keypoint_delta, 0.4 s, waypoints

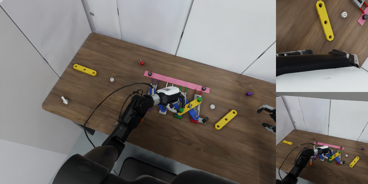R 536 672 206, -25 94 24, -26 -31 91, 43, tips -48 127 170, -44 186 167, -39 122 101, -55 121 97, -76 122 92. L 207 742 273, 55 63 -55, 76 -11 64, 17, tips 28 138 174, 26 172 173, 27 120 107, 46 120 106, 67 124 106. Camera 807, 0 90 44, 100 0 0

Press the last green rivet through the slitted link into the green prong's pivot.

R500500500501501496499499504t500500500 L498509500487501488513497510t500500500i500500500
